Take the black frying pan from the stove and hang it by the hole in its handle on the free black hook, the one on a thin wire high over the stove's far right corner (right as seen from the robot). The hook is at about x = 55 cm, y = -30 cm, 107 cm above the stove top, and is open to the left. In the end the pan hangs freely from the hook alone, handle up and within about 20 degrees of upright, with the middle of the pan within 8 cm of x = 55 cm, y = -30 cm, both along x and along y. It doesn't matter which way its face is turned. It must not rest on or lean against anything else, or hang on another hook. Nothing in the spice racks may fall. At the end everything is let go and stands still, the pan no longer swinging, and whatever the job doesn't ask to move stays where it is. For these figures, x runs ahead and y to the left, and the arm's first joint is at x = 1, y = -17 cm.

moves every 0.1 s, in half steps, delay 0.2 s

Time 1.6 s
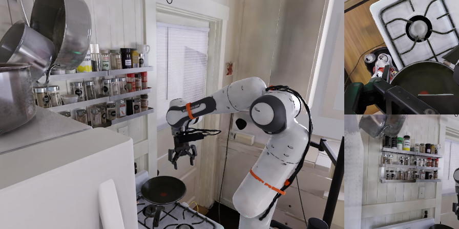C517 R514642493512596474408501461089e584542426

R434540480470528488500
R431542476469530490500
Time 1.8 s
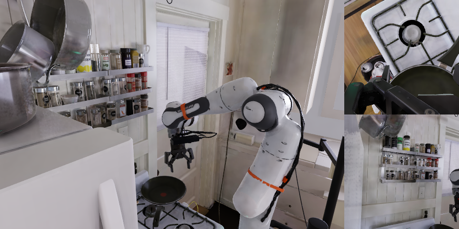C517 R510646491511594467406500467089e579542430

R438536480471526491500
R437542477471526491500
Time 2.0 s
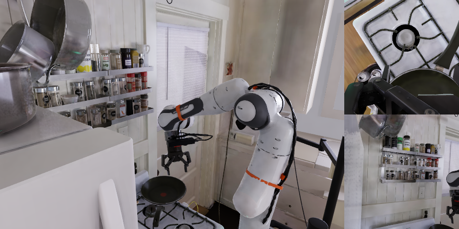C517 R507649490511592462404500472089e576543434

R436548476470528493500
R442540477473526492500
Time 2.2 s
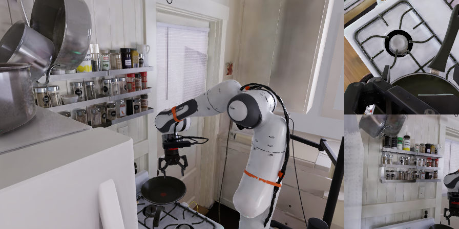C517 R503653488509589455402499478089e571544439

R444544478474524493500
R447542480475524495500
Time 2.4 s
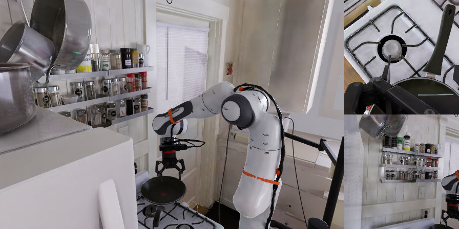C517 R499657486507585448401499484089e567545443

R449540481477522496500
R461528488481516497500
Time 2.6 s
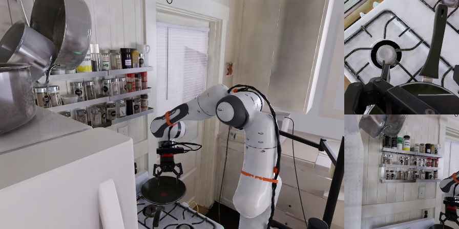C517 R495662484504581441400499491089e563547447

R465524492486514497500
R467518493488514498500
